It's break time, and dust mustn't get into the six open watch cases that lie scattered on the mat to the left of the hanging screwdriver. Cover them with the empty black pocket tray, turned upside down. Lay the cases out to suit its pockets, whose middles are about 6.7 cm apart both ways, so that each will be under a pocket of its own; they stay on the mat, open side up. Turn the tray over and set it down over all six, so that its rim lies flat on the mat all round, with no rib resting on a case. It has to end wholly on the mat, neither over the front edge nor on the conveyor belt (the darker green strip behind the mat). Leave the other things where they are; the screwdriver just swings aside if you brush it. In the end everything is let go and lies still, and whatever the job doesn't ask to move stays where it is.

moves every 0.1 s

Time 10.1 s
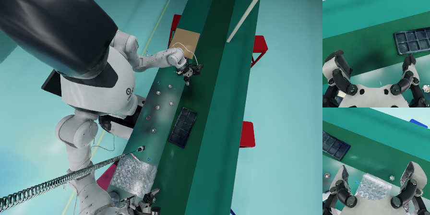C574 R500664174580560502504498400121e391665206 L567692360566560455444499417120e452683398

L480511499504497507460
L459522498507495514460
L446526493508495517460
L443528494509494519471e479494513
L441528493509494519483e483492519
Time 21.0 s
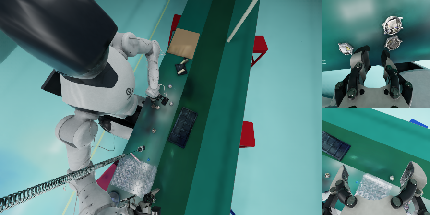C574 R500664174580560502504498400121e391665206 L485744340501600500454501411024e480665417

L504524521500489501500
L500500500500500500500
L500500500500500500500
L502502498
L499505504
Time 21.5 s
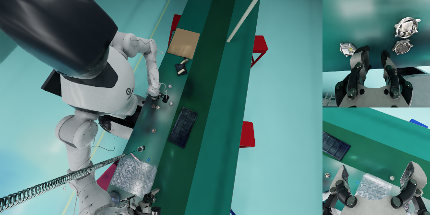C574 R500664174580560502504498400121e391665206 L486747343500600500458500409024e475665420

hold
hold
L504492484498495496536
L509483468497491492536
L507489453495487491523
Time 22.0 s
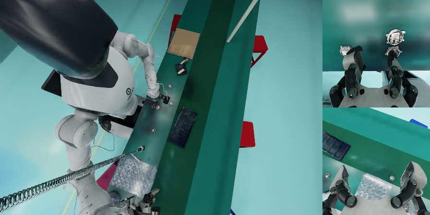C574 R500664174580560502504498400121e391665206 L490744335510599499466502406056e468672414

L507501448494485490505
L500505470496491496500
L495503491498497501500
hold
hold
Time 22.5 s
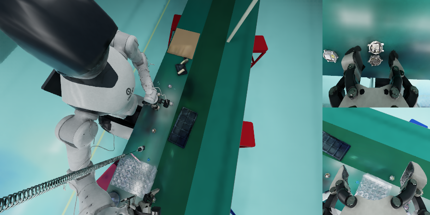C574 R500664174580560502504498400121e391665206 L491744325516599496476500403059e455681403

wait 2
L500509500
L500519500
L499519501e476505490
L499513501e473505488
L497506501
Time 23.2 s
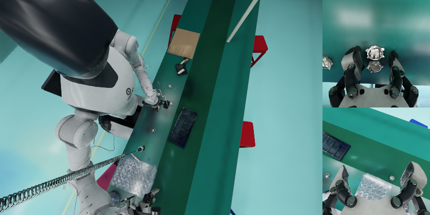C574 R500664174580560502504498400121e391665206 L491751325516599495476499403059e448683400

L499502502
hold
hold
hold
L501500500500500500465
L501500500500500500465
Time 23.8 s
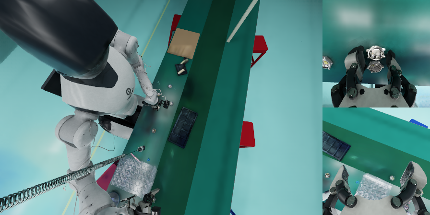C574 R500664174580560502504498400121e391665206 L491751325516599496476499403044e448683400

L500500500500500500477
L500500500500500500484
L500500500500500500484
L500500500500500500484
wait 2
L505483505500503500490
L509467511500505500490
L525475524500510498490e507491521
